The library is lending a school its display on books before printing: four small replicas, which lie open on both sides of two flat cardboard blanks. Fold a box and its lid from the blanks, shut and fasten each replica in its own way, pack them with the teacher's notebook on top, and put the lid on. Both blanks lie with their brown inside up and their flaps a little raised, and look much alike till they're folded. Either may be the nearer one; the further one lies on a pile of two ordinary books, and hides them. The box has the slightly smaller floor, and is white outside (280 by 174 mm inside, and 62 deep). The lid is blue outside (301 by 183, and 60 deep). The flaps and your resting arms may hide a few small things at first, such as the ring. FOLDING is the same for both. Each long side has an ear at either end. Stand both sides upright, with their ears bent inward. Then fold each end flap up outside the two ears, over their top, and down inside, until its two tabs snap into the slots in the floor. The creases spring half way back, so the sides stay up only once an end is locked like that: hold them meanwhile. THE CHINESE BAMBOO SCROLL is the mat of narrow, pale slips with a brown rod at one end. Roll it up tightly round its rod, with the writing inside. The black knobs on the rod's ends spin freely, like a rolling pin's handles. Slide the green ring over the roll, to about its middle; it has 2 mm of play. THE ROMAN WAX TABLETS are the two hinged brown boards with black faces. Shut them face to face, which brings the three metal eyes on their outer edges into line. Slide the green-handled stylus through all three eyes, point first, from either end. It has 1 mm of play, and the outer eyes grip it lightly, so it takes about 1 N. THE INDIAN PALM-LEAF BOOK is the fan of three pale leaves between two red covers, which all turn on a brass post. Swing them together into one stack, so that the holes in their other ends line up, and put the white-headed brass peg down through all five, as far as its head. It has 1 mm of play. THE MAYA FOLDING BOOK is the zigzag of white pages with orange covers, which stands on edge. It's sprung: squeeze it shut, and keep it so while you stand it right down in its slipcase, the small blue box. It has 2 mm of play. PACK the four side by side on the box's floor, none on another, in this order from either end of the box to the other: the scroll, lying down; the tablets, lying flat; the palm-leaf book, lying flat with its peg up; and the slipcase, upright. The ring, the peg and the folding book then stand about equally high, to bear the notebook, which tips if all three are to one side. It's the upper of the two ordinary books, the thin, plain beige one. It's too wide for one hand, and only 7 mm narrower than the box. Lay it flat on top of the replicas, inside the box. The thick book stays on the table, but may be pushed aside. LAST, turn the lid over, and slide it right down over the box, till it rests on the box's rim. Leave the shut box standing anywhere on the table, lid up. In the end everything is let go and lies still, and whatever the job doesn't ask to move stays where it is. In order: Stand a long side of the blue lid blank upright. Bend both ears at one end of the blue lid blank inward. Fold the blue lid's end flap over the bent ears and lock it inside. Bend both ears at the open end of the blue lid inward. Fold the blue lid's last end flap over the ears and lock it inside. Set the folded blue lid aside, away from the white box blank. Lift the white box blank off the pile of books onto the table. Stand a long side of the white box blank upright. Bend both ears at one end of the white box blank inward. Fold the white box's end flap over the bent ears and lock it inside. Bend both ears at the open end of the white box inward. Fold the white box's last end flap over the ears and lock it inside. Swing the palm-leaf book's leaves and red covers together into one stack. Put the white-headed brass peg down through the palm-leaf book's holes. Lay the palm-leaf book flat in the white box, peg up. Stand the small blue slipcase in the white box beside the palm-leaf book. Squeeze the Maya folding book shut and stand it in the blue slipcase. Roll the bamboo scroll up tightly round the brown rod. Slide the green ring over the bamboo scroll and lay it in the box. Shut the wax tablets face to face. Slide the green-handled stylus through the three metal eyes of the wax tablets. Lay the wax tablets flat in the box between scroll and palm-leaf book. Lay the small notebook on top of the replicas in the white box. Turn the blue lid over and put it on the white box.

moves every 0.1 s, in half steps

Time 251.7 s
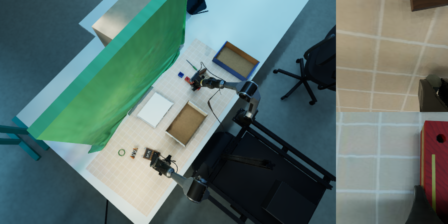C578 R549802376457584533560499580031 L499797218518598490549500587014

L491484502
L496490501
L498496500
hold
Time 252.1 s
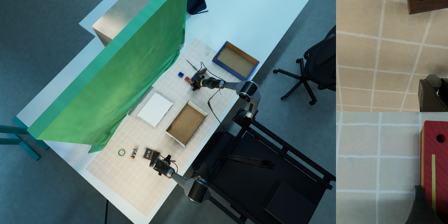C578 R549802376457584533560499580031 L498795219517598491549500587014

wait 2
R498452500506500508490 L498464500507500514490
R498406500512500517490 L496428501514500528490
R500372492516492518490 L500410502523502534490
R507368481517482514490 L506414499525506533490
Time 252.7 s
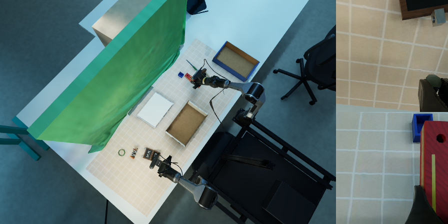C578 R547785377448576538558498582030 L496783220500600500549500587014

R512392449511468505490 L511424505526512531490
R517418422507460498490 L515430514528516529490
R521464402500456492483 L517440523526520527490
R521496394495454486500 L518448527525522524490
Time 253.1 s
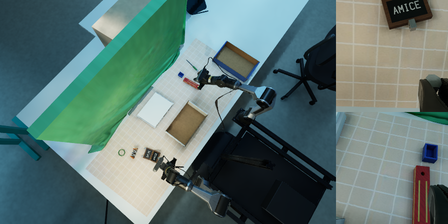C578 R548768369438571534543494590000 L498772221486598513556497583014

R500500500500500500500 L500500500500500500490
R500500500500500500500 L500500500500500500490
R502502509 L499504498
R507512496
